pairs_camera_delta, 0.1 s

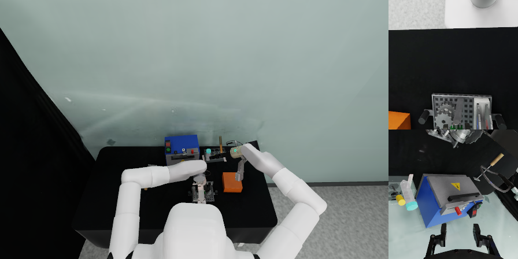R 118 158 1114, -66 25 71, -72 7 -69, 44. L 57 373 1155, 15 66 74, -99 13 8, 27. Camera 1194, 2 -69 -73

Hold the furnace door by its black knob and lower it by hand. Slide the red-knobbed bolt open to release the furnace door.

R: position x=+0 y=+0 z=+0 grip=+1 | L: position x=-2 y=-6 z=-8 rotation rx=-0.2 ry=+0.0 rz=+0.1 grip=+1
